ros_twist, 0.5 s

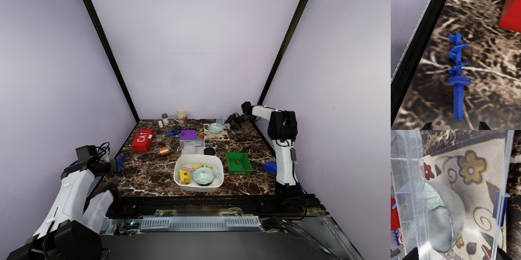R 524 -257 96, 25 67 -70, -14 -69 -71, 66. L 173 479 81, 55 20 -81, 33 -94 -1, 42. Camera -170 14 643, 76 -1 -65, -1 -100 0

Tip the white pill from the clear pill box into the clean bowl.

right_twist: {linear: {x: 0.011, y: 0.027, z: 0.066}, angular: {x: 0.11, y: -0.04, z: -0.01}}
right_gripper: {position: 0.061}
left_twist: {linear: {x: 0.000, y: 0.000, z: 0.000}, angular: {x: 0.00, y: 0.00, z: 0.00}}
left_gripper: {position: 0.042}
